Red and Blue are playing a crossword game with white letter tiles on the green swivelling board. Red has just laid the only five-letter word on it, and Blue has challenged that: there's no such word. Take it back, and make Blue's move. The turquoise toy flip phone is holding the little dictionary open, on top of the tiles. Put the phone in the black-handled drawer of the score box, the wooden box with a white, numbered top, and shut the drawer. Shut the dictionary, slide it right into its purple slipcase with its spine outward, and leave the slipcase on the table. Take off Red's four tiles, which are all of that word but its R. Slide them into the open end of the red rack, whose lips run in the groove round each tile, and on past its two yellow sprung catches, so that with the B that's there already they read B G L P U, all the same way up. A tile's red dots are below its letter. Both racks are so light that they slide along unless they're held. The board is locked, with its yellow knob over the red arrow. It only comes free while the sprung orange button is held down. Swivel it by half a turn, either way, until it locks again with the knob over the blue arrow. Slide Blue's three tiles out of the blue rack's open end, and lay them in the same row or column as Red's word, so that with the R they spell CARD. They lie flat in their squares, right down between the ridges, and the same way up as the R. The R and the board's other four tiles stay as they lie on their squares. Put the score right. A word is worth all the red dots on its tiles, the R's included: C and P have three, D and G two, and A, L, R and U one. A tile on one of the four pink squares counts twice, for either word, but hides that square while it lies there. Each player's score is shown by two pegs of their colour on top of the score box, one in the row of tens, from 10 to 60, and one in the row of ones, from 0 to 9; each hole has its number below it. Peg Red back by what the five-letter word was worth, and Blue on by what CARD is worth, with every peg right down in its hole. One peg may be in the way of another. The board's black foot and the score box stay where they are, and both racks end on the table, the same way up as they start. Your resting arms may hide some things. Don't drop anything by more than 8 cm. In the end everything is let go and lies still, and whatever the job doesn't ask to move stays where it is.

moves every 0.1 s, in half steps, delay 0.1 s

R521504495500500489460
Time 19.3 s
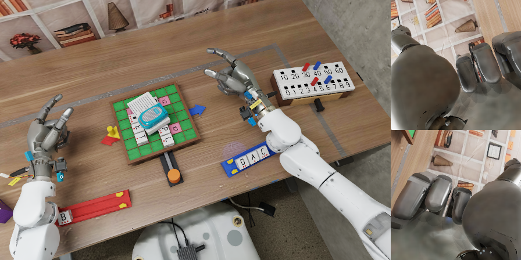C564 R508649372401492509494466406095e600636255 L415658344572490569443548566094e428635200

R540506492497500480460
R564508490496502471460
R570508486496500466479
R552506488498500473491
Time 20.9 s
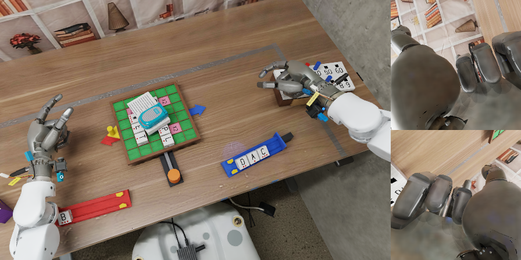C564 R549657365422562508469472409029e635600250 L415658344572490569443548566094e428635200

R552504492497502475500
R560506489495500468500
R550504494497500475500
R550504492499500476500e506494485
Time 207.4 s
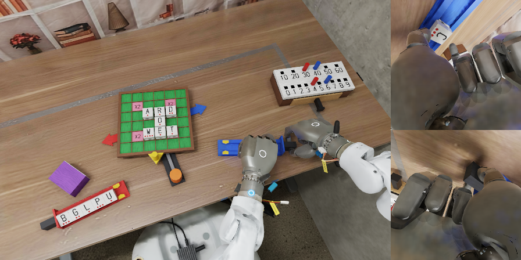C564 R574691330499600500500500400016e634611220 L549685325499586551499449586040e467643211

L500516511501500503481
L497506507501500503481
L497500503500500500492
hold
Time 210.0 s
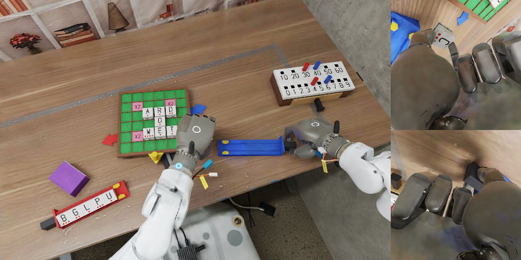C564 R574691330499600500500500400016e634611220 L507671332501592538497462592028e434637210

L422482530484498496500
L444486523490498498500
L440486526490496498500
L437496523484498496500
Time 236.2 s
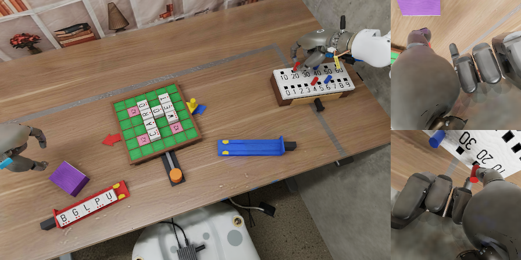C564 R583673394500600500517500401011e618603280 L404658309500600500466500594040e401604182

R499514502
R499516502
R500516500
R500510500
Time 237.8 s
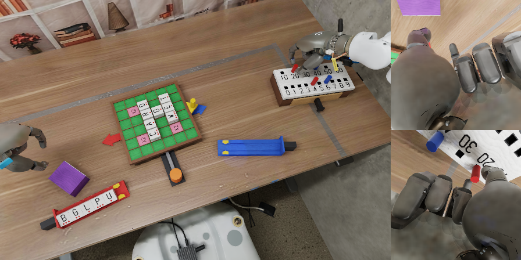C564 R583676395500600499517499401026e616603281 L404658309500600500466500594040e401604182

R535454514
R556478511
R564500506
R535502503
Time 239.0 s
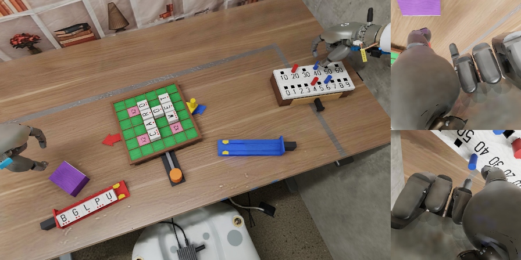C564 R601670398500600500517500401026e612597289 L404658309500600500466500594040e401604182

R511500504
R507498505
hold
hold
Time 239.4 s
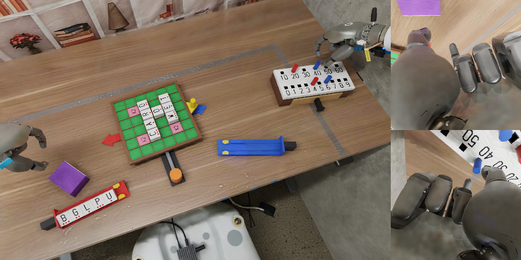C564 R603670398500600500517500401026e610595292 L404658309500600500466500594040e401604182

R496502499
R496504499
hold
hold
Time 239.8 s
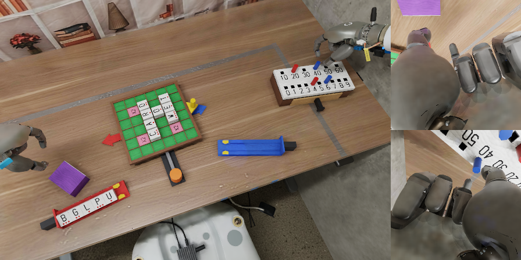C564 R603671398500600500517500401026e610595292 L404658309500600500466500594040e401604182

hold
hold
R498502499500512500500
R499504497500522500500
R501514486499522497500
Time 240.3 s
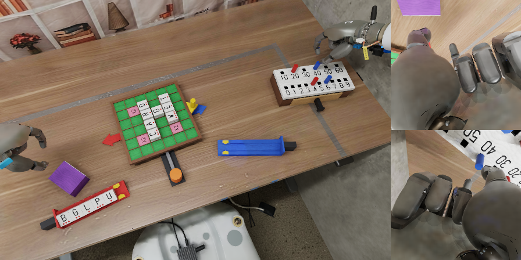C564 R602670400499600501510501401026e612597288 L404658309500600500466500594040e401604182

R501520486497522497500
R500518489498522499500
R499518491500522500500
R502524494500512500500
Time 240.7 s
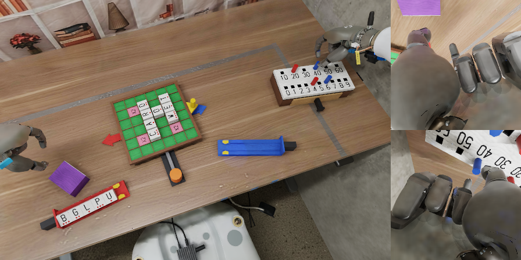C564 R602672399499600500494500400026e620602278 L404658309500600500466500594040e401604182

R501530498
R501520503498500499483
R500508500498500499483
R501498503500500500493
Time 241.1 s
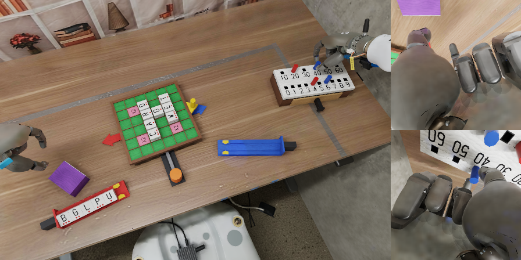C564 R602677398499600499491499400015e620604277 L404658309500600500466500594040e401604182

hold
hold
hold
R501492503
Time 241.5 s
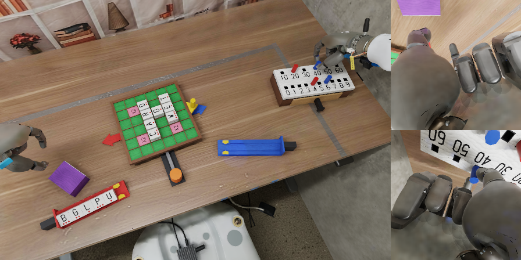C564 R602677398499600499491499400013e620604277 L404658309500600500466500594040e401604182

R502486505
R502478505
R503474503
R517474505
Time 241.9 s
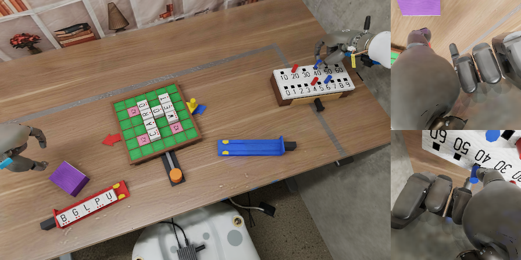C564 R602675399499600499491499400012e620603278 L404658309500600500466500594040e401604182

R528482505
R533486504
R522488504
R519496501
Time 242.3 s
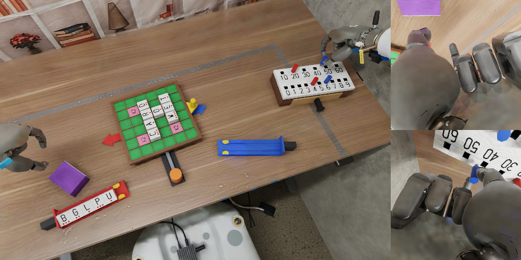C564 R607671399499600499491499400012e620601278 L404658309500600500466500594040e401604182

R517502500
R519504501
R516504502
R514504501
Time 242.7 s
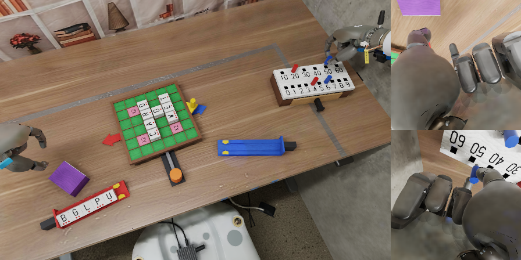C564 R610672399499600499491499400012e620600279 L404658309500600500466500594040e401604182

R515504499
R511502500
R504502500
hold
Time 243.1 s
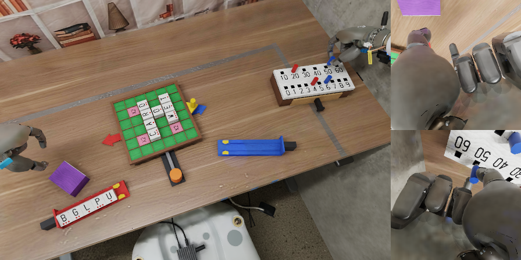C564 R612672399499600499491499400012e619600280 L404658309500600500466500594040e401604182

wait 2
R498504499
R497506497
R498510495
R499510497
R502508501
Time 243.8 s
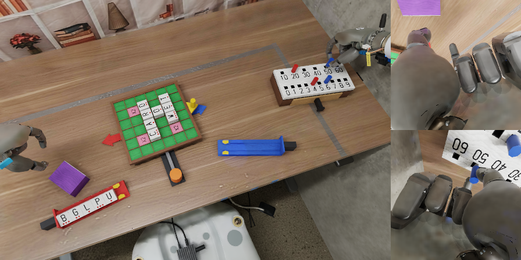C564 R612674399499600499491499400012e619601279 L404658309500600500466500594040e401604182

R502508501
R500510504
R502514505
R501516503
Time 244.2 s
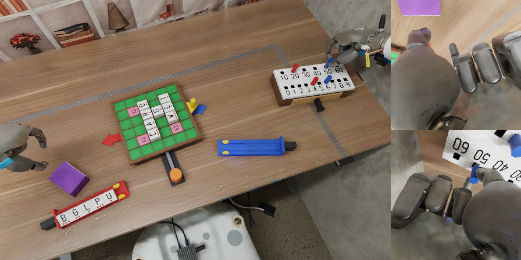C564 R612675400499600500491500400012e619601280 L404658309500600500466500594040e401604182

R501510498
R501504498
hold
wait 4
R501502498500500500518
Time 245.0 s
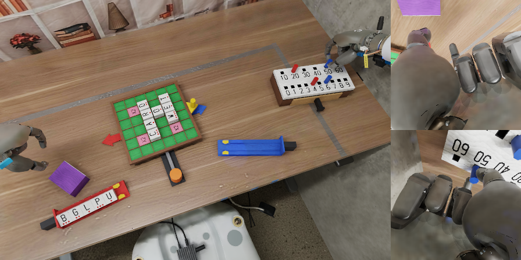C564 R612676400499600500491500400012e617602281 L404658309500600500466500594040e401604182

R501502498500500500518
R500500500500500500509
R499496502
R499496502
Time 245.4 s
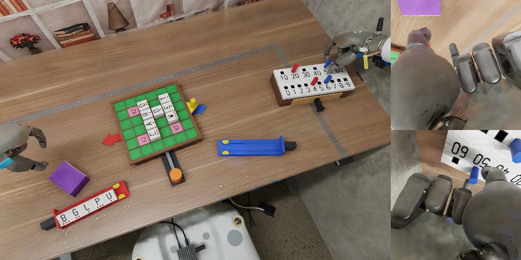C564 R612677399499600499491499400025e618602281 L404658309500600500466500594040e401604182

hold
R502470501501498498500
R502444501501496498500
R496454477502486501500
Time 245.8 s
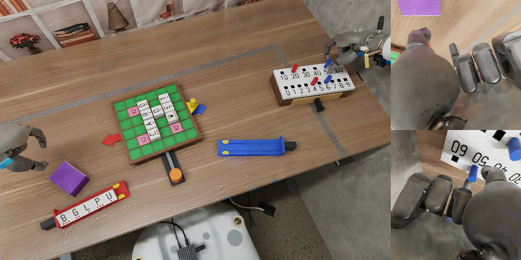C564 R612674399500600499492499400025e619601280 L404658309500600500466500594040e401604182

R491484456502480501500
R494508448499480497500
R497508464499488497500
R496504473500490500500
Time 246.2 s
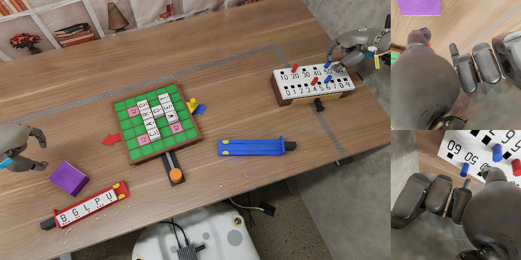C564 R610670392500600500503500400025e623598276 L404658309500600500466500594040e401604182

R495502474500488500500
R499504476500490500500e502510490
R501502481500492500500e501512492
R497500486501494503500
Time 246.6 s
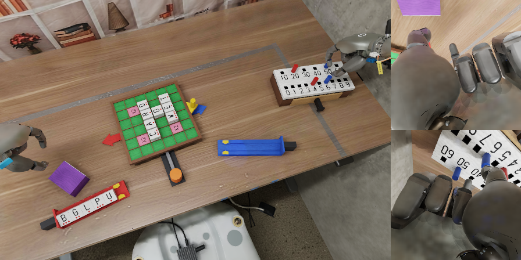C564 R609670387500600500511500401025e625598274 L404658309500600500466500594040e401604182

R499498487500494500500
R499502485500494500500
R498502484500494500500
R499502491
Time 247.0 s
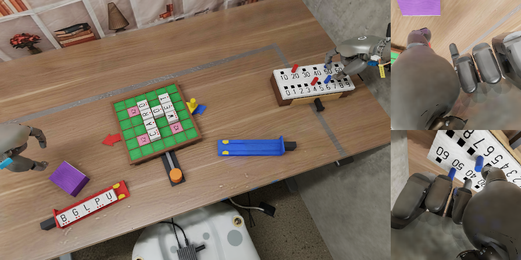C564 R609671385500600500515500401025e625598273 L404658309500600500466500594040e401604182

Re496510499
Re496510500
R497496503
hold
